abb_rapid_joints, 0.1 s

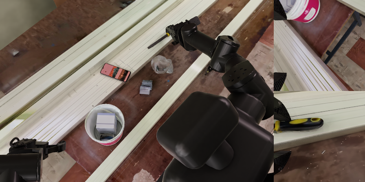R joints -35 -46 31 -40 -142 -7 -40, 499 -659 39, 36 -33 -87, -84 28 -46, 66. L joints -84 63 -85 -105 -116 -60 21, 489 245 231, 25 -34 -91, 79 61 0, 105. Camera 86 177 1140, 28 -33 -90, -77 -64 0
T_ROB_R: MoveAbsJ [-34.7,-46.0,31.3,-40.0,-141.8,-7.1,-39.6], vmax, fine, tool0;
T_ROB_R: g_MoveTo 66.2;
T_ROB_L: MoveAbsJ [-83.6,62.9,-85.4,-105.4,-115.7,-59.7,20.9], vmax, fine, tool0;
T_ROB_L: g_MoveTo 105.1;

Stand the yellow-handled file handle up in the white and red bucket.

T_ROB_R: MoveAbsJ [-32.6,-48.2,28.3,-41.9,-145.6,-5.9,-41.8], vmax, fine, tool0;
T_ROB_R: g_MoveTo 44.7;
T_ROB_L: g_MoveTo 105.2;
